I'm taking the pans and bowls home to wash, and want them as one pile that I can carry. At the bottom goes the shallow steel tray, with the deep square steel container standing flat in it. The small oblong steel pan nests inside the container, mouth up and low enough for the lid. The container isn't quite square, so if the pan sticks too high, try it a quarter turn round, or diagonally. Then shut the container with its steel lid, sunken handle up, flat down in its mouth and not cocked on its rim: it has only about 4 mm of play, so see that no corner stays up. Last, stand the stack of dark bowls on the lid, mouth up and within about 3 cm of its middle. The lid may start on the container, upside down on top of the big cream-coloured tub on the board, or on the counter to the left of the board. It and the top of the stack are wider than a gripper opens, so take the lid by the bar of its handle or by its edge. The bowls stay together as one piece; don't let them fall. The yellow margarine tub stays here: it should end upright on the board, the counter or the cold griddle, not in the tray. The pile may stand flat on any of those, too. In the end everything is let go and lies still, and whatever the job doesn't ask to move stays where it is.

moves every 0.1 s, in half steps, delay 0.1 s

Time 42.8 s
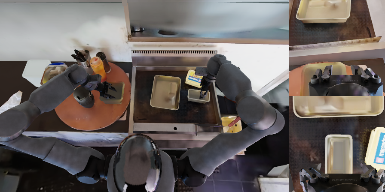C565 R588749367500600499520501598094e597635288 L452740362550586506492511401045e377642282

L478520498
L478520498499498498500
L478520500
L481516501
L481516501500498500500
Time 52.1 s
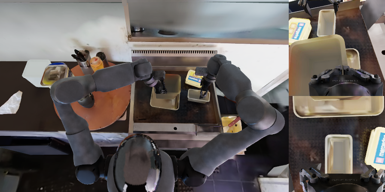C565 R588749367500600499520501598094e597635288 L534734361551586500482510402004e422639317

L497504503
L497504503
L496504502
L496504502
hold
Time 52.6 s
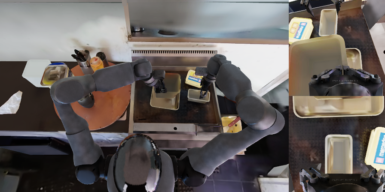C565 R588749367500600499520501598094e597635288 L534734361551586500483511402004e423639317

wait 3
L499532503505504502498e509504505
L499590503514510503498e524510516
L498608494513512505498e529512518
L495564483502508506498e520508511
L501514493
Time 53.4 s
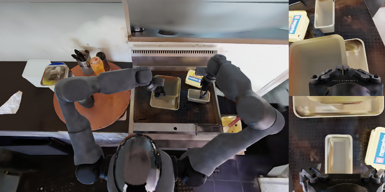C565 R588749367500600499520501598094e597635288 L533749362549587503476517404003e426640319

hold
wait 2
L502500499502500499530
L502500499502500499530
L498504494499502503522
L495508493497502503506
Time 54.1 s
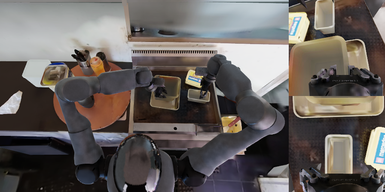C565 R588749367500600499520501598094e597635288 L534748362550587505476519405029e426640319

L497506497
L497506497
L497504497
L493492499
L487482499
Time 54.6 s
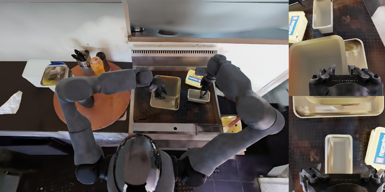C565 R588749367500600499520501598094e597635288 L534749362549587504476518405031e426640319

L485472500
L485472500e469500493
L487476499e471504497
L490476498499500498540
L490474496499500498540
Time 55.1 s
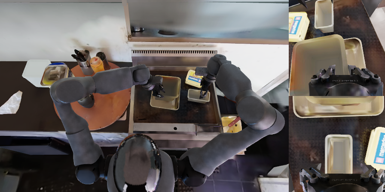C565 R588749367500600499520501598094e597635288 L530743362549587504476518405037e421640318

L488470498502500499540
L486470497500500500533
L488472496500500500521
L494482500502500499510
L499494498
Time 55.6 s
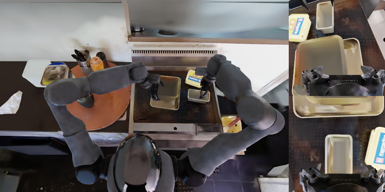C565 R588749367500600499520501598094e597635288 L527737361549587504476518404093e418638315

hold
L500496500
L500496500
L502496499
L502496499
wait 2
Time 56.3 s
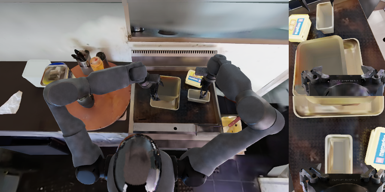C565 R588749367500600499520501598094e597635288 L527737361549587504476518405094e416636312

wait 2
L485500506498496501500e496496495
L448500521497484503500e484484476
L397498538496470506500e467468453
L355494547494458507500e456460430
L330490544491448504500e448458416
L325486531489444500500e445464408
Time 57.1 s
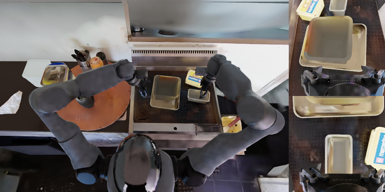C565 R588749367500600499520501598094e597635288 L504735369545589512499513401094e411631303

L334486517490446496500e447472409
L361486504491452493500e455480417
L394492496491462493500e464490435
L437496494493476494500e479496461
L472502496497490497500e491498484
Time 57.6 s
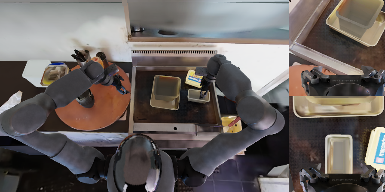C565 R588749367500600499520501598094e597635288 L470731372543588522539504408094e399625284

L491504499
hold
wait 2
L485502511500494500500e500500500
L444498543498478496500e496502500
L387494582500458494500e488506498
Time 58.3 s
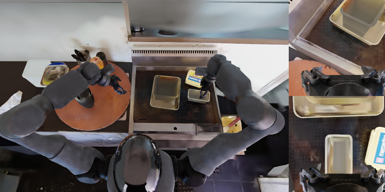C565 R588749367500600499520501598094e597635288 L466731373543587523545502411094e398625282

L322494608500440494500e481510497
L267494612501428493500e479510496
L219494601502422495500e479512496
L188492573504420498500e479512496
L181490541504422500500e479512496
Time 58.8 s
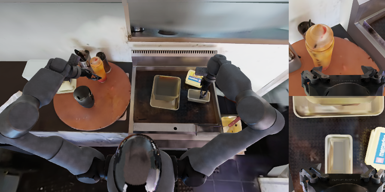C565 R588749367500600499520501598094e597635288 L404730398526584547590497456094e393628281

L197488504505430502500e479512496
L235484482505440507500e483510496
L295484470503454507500e488508496
L379484479502474506500e493504499
L449490491501488502500e497502499
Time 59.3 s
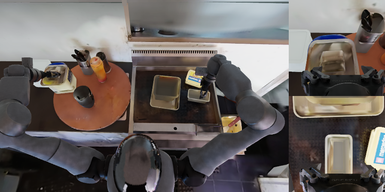C565 R588749367500600499520501598094e597635288 L346728395499583555600501501094e389630280

L489496500
hold
hold
hold
R506516498
R508534494501500497500
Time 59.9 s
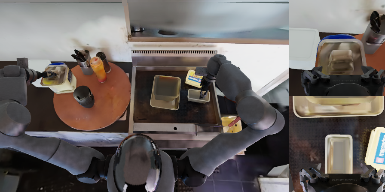C565 R588749368500600499520501598094e597635288 L345727395498583556600500503094e389630280

R506546493
R501546493
R500536496
R500530496
R501516497500500500462
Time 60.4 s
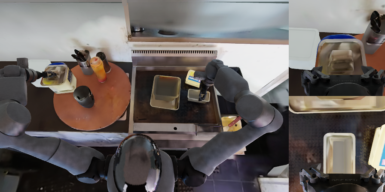C565 R589758367501600500520500598094e598637290 L345727395498583556600500503094e389630280

R501506497500500500462
R502502499500500500473
R502500499500500500487
R500500500500500500487
R500500500500500500487
R500478500
R500454500
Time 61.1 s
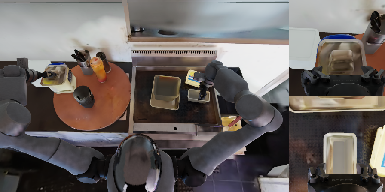C565 R589759366501600499520501598070e598637290 L345727395498583556600500503094e389630280

R502424506
R500408506
R501400508
R499400509
R499408509
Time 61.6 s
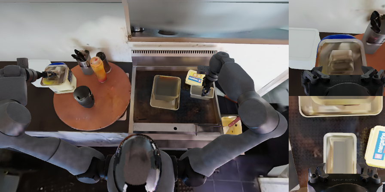C565 R589740366501600498520501598070e596632284 L345727395498583556600500503094e389630280

R499418507
R499452507
R499480507e487490499
R496496502e490494502
R501496502
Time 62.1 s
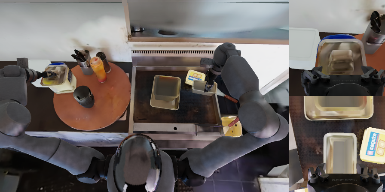C565 R589728366501600499520501598070e592628281 L345727395498583556600500503094e389630280

hold
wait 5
R471494514500488500490e488498512
R398484542503456497490e455492538
R307482562503420497490e417490567
R249492552499402498490e397494581
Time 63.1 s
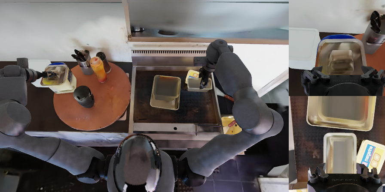C565 R575725372502600501498499600070e587627285 L345727395498583556600500503094e389630280

R256510523496410500490e402504577
R331516501494438500490e433508552
R429510497496474502490e471506523
R487502501
hold
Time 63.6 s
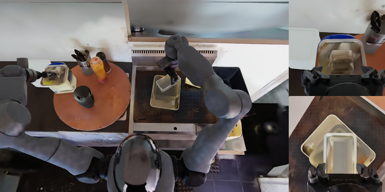C565 R535726377501600500446501584070e569627299 L345727395498583556600500503094e389630280

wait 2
R501532502
R502560504
R505554496
R502552495
R502554499e519524525
